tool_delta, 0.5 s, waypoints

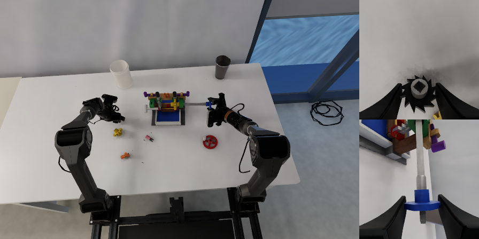R 128 843 556, -51 42 75, 1 -87 49, 46. L -369 946 539, 7 97 24, 96 0 -28, 49. Camera 979, -2 87 49, 100 3 0

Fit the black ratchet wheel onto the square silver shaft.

R500500500500500500454 L508498472501501499459
